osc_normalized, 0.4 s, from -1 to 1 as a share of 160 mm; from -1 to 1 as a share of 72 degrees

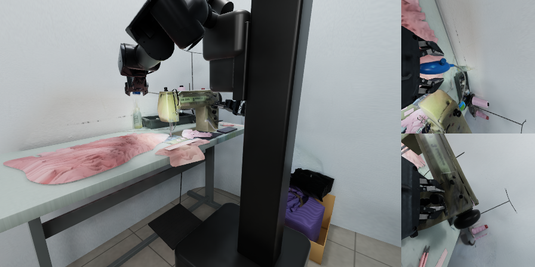R 181 -214 172, 100 -6 -1, -6 -90 -43, 39. L 323 279 260, 79 -43 -44, -47 -88 0, 60. Camera -513 804 298, 61 -75 -25, -77 -64 0

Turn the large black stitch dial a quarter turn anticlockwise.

[-0.002, -0.022, -0.011, 0.172, -0.010, -0.007, 0.24, 0.000, 0.000, 0.000, 0.000, 0.000, 0.000, -0.12]
